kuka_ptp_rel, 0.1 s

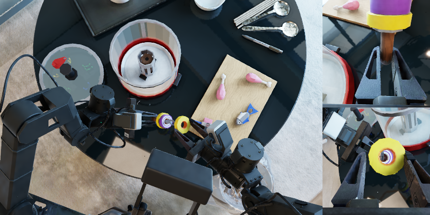R joints 43 93 -37 -51 17 -6, 329 -13 203, 40 86 -32, 79 -50 -37, 45. L joints -24 107 -28 -68 -36 48, 332 76 100, 34 -85 -39, -94 -28 -21, 15. Camera 239 19 960, 15 6 -99, 34 -94 0

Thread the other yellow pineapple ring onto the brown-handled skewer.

R: PTP_REL {A1 0.08, A2 0.78, A3 -0.18, A4 -0.46, A5 -0.04, A6 -0.01}
R: GRIP(39.9)
L: GRIP(0.0)
